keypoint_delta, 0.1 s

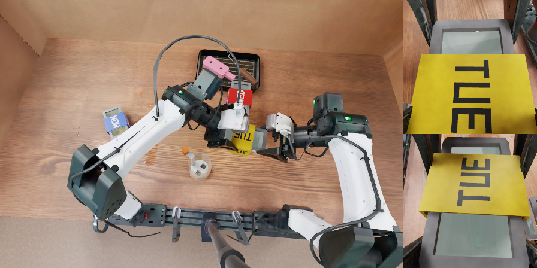R 189 626 226, -76 63 16, 21 1 98, 70. L 112 632 244, 75 63 -20, -25 -1 -97, 81. Camera 858, 1 93 37, 100 -1 0

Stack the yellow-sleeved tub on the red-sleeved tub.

R500494499510502544495499465 L503495498512501541491499462
